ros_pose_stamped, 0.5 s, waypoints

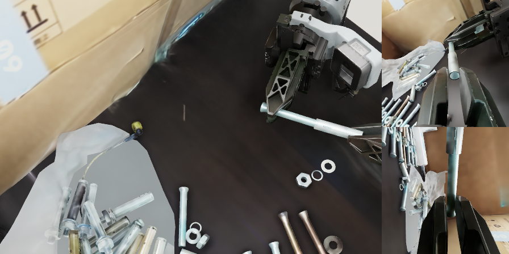R 273 -132 101, 90 44 -2, 8 -13 99, 7. L 235 -50 114, 42 -89 -17, -84 -31 -45, 11. Camera 503 12 562, -29 -35 -89, -77 64 0
right_pose: {position: {x: 0.2728, y: -0.1315, z: 0.1005}, orientation: {x: 0.421, y: 0.576, z: 0.621, w: 0.325}}
right_gripper: {position: 0.0074}
left_pose: {position: {x: 0.2349, y: -0.0496, z: 0.1141}, orientation: {x: 0.530, y: -0.549, z: 0.611, w: 0.210}}
left_gripper: {position: 0.0107}

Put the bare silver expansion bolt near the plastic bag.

right_pose: {position: {x: 0.2729, y: -0.1307, z: 0.1006}, orientation: {x: 0.418, y: 0.575, z: 0.625, w: 0.323}}
right_gripper: {position: 0.0000}
left_pose: {position: {x: 0.2260, y: -0.0291, z: 0.1201}, orientation: {x: 0.662, y: -0.384, z: 0.524, w: 0.374}}
left_gripper: {position: 0.0080}
